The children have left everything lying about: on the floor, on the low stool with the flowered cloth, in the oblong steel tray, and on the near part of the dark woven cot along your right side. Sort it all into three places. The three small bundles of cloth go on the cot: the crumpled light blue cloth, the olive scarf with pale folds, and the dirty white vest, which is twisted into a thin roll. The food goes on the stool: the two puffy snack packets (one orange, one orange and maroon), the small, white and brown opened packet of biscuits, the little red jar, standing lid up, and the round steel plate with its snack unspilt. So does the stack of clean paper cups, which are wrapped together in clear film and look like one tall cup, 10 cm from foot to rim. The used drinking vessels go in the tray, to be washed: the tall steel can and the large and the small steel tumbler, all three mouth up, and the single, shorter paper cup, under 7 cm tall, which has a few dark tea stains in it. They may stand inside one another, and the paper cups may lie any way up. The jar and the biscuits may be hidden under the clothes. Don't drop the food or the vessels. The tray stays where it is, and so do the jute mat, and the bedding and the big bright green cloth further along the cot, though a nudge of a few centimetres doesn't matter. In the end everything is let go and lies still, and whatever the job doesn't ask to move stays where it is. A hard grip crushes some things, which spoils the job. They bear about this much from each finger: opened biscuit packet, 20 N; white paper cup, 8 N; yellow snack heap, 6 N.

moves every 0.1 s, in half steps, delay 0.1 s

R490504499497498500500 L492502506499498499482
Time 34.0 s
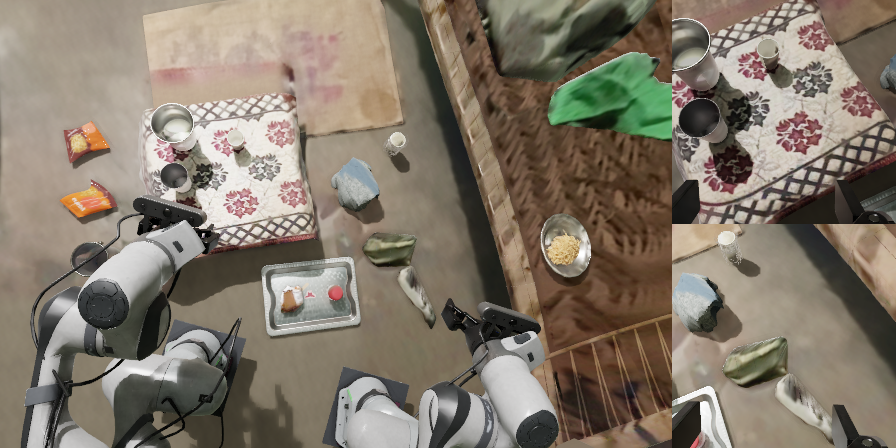C579 R612725231513587547595502469088e552682090 L453726279514588546596500472088e425681131

R481510497496496502500 L482504511499496499482
R456520495489488503500 L461512524494492497485
R433530493482482505500 L441518538491488498495
R416538491476476505500 L424524547489486498500
R410540491473472505500 L415528555487484499500
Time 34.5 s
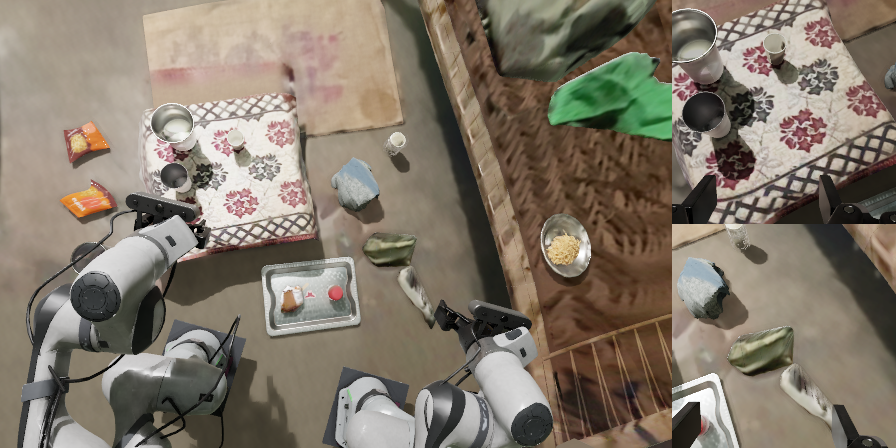C579 R603730229508591540597501477088e556681090 L446730282514589543597496478070e427676135

R410544489471468506500 L412534555485482502500
R413544486468466506500 L412538552482482502500
R416544485466466504500 L412540549480482504500
R417544487465466503500 L412542546479480502500
R417542487466466502500 L411546544479480502500
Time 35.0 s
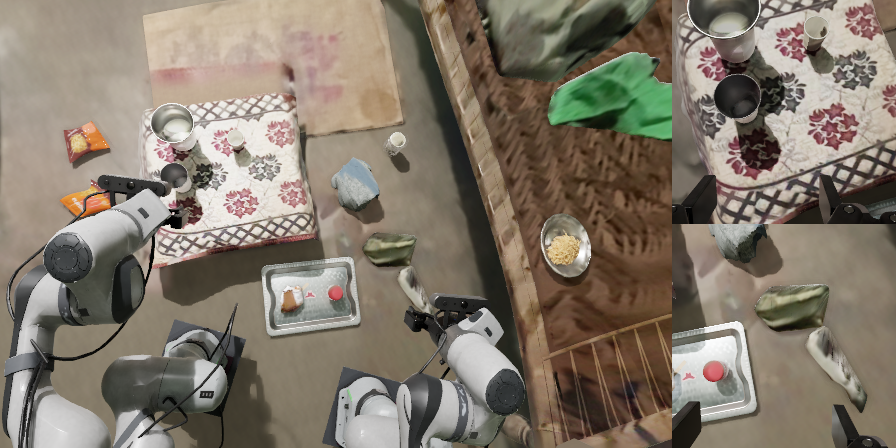C579 R588740226501597522600500496088e562677093 L432738289510594534599492490070e430666147

R417542487466466502500 L411548541477478501500
R417542487467468500500 L411552535477478501500
R417542487470470500500 L412554534476476500500
R416540488474474498500 L414554529476476500500
R416538488477478498500 L415556525474474498500
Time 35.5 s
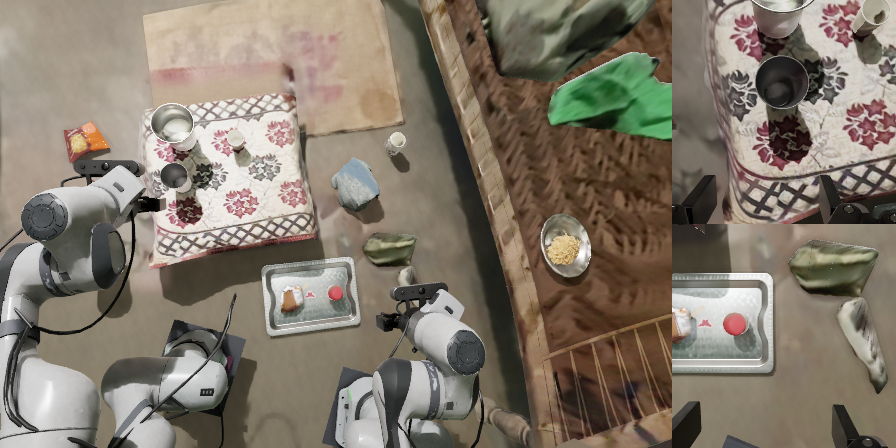C579 R574749224500600506599499513088e567671099 L419747293509597523600491503070e432659161

R416534491484486499500 L417556522474474496500
R416532491492494500500 L420556519474472493500
R432524492 L423556516477472490500
R447520495 L424556515478472488500
R469512499 L426556513481472485500
